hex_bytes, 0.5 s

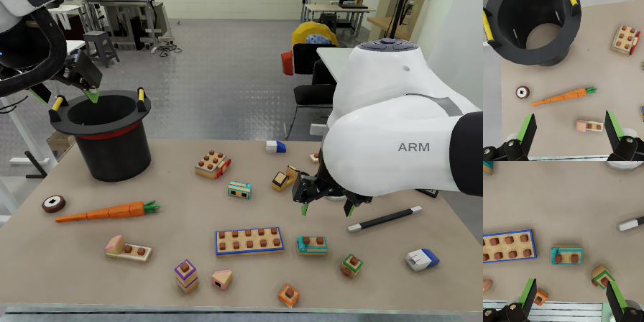R 181 431 374, 0 100 7, 100 0 -2, 83. L -305 218 452, 1 88 47, 100 0 -2, 82. Camera 562, 1 62 78, 100 -1 0

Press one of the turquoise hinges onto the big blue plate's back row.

7C27B69BB7F17857F8000800800800800800800006
